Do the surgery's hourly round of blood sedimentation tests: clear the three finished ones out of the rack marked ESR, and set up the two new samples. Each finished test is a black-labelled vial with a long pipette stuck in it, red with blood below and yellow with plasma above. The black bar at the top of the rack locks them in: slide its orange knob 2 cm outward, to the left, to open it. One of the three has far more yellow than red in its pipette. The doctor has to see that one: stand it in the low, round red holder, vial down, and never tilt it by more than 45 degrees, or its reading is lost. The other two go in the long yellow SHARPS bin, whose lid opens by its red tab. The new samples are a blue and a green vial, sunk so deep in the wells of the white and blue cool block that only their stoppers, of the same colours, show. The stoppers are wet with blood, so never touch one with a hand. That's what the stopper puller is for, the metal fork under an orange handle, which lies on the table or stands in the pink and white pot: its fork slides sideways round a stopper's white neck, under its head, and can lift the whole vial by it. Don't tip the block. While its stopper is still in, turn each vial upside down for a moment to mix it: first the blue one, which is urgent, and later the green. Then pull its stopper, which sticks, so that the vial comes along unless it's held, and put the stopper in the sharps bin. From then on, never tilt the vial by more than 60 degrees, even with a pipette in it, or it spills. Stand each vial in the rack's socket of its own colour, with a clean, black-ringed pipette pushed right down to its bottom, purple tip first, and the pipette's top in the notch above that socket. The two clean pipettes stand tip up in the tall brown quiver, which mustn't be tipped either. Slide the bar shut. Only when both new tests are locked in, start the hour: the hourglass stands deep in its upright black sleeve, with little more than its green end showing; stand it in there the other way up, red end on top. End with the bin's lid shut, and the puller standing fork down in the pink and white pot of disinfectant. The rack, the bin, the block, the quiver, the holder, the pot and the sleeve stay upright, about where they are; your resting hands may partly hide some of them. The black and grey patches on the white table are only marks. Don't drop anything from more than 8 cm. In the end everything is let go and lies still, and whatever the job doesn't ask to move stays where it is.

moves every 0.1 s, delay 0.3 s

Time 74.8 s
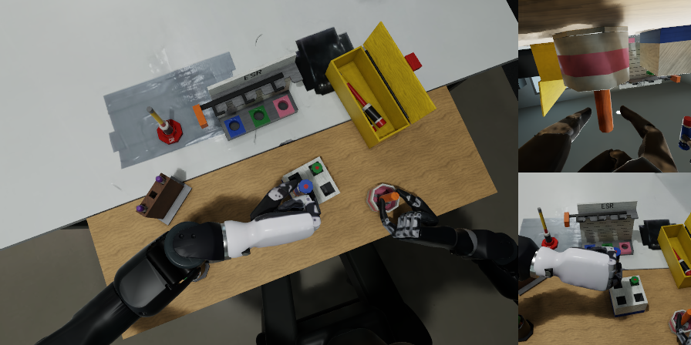C581 R566687268448508585414492449034e652680197 L515650269535556575590503457018e432624206

R502491499491496487500e527467544
R502494499494496488500
R501494501498497492500
R500496500499498497500e508486517
R500498500e506489511
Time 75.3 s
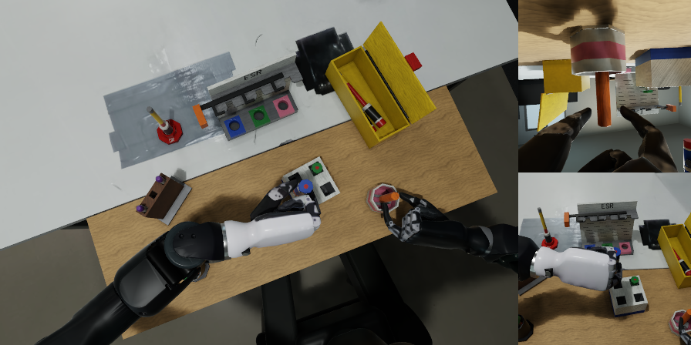C581 R568686267450537578415498447034e662670208 L515650269535556575590503457018e432624206

hold
hold
hold
hold
hold
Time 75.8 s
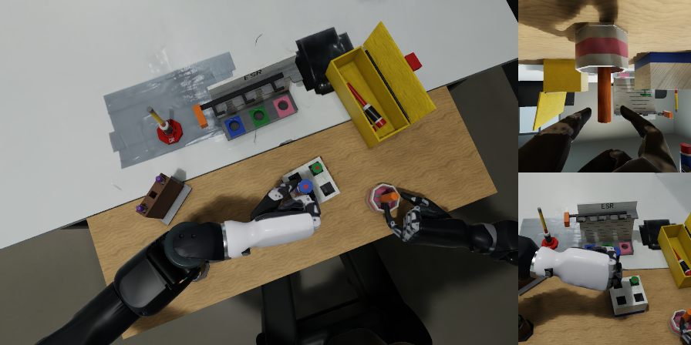C581 R568685266449539577416500445034e665666213 L515650269535556575590503457018e432624206

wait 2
R497503507500501499500
R494506513
R494504510500501500463e497497514
R497502505500501500463e501495510
R499500501500500500489
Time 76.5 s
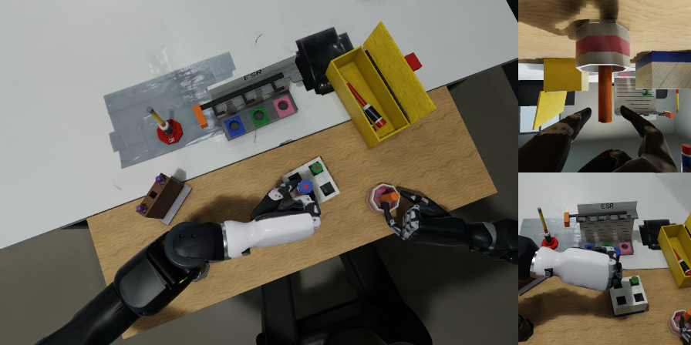C581 R567686268450539578416501446034e664666215 L515650269535556575590503457018e432624206

R501500502500500500489
R500500501500500500489
hold
hold
hold
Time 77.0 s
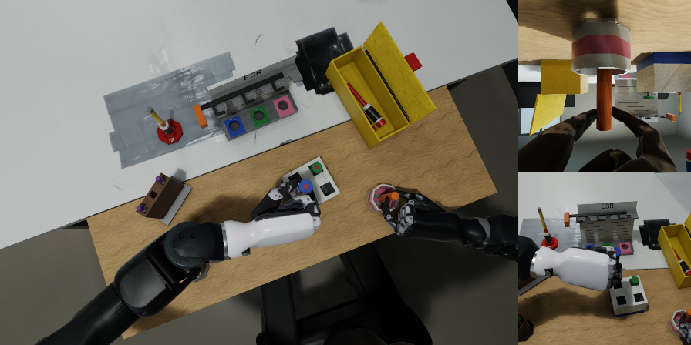C581 R566686269451539578416500446015e664664219 L515650269535556575590503457018e432624206

hold
R500494500
R499489499
R499477499e510477518
R499467499e513468526
R500461501504498499490
R500460502504498499490
R494463505503498500490e504466531
R490466508503498499490e499465536
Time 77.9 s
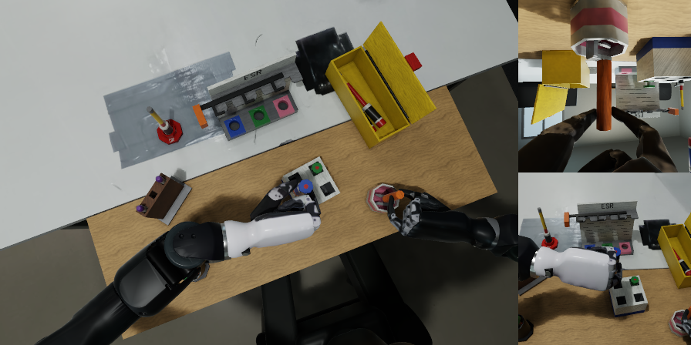C581 R566677269451541577415499447015e667657226 L515650269535556575590503457018e432624206

R482458511503496498490
R474449513504495499490
R465443513506493501490
R460442511506491502490e468459555
R454444505505489502490e463454554
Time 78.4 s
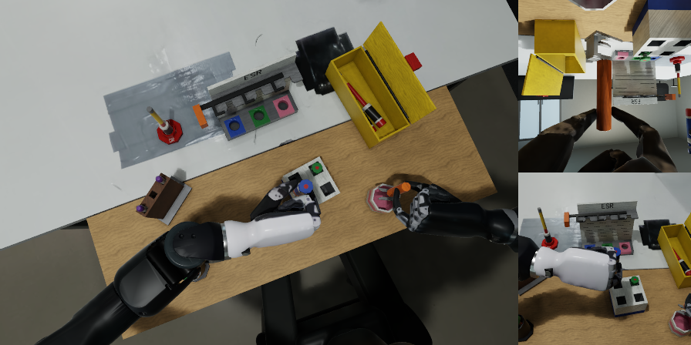C581 R561660272450544575416499445015e664643242 L515650269535556575590503457018e432624206

R453444505506488501490
R450446498506485502490
R447452490504482502490e452462538
R454457492503481502490e461455529
R464457498504482501490
